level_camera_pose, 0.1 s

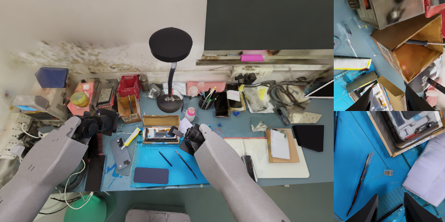R 96 663 129, -7 100 4, 48 0 88, 32. L -234 580 227, 16 88 45, 23 -48 85, 40. Base. Head 0 63. Camera 760, 0 90 43, 100 0 0
R524666282493600504548500588032 L442645307516588545523452585040 B500500500 E500500

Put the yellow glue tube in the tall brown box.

L442651300510589545498455589041
